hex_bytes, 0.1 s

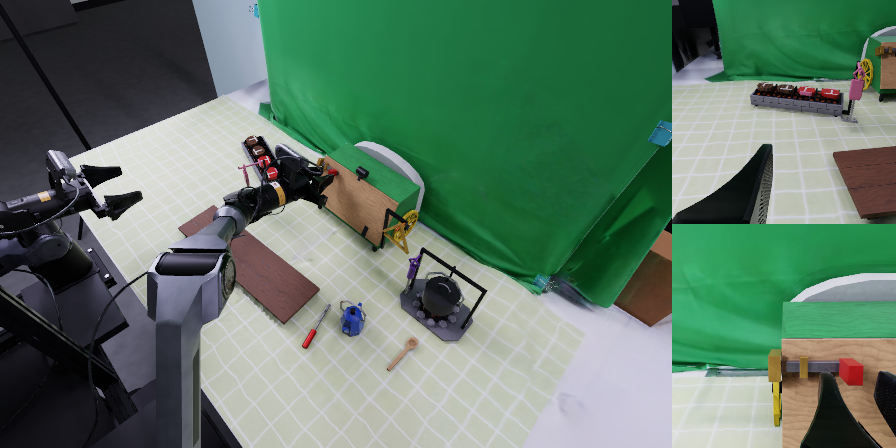R -26 556 641, 71 21 67, 69 0 -73, 30. L -461 531 583, 71 19 67, 68 3 -73, 100. Camera 698, 0 75 66, 100 0 0

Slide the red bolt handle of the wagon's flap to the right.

7F8806810800800800B1D800800800800800800000
